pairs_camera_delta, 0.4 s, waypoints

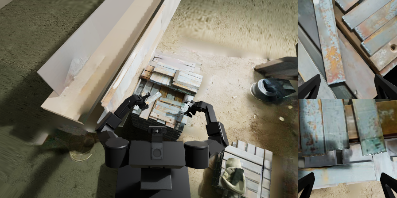R 334 95 1391, -44 23 87, 47 -76 44, 95. L -32 44 1361, 44 23 87, 51 73 -45, 80. Camera 1288, 1 -50 -86

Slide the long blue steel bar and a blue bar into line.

R: position x=-4 y=+6 z=+15 rotation rx=-0.8 ry=-0.6 rz=-3.3 grip=+1 | L: position x=-4 y=-14 z=-7 rotation rx=+1.6 ry=-0.5 rz=-0.1 grip=+1
